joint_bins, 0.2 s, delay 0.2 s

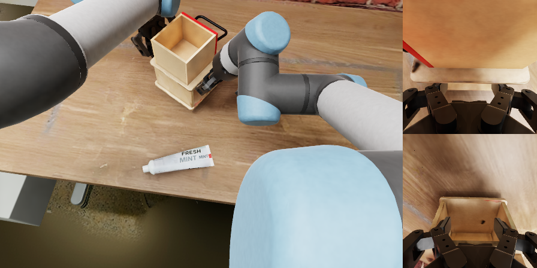R joints -173 -64 109 -151 -69 131, 597 48 96, 23 39 -89, -86 51 0, 68. L joints -187 -50 76 -102 -120 116, 669 173 99, -27 -47 -84, -87 50 0, 68. Camera 143 -2 745, 41 7 -91, 15 -99 -1

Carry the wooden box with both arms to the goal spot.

126 125 134 123 127 136 204 124 130 124 133 129 134 204
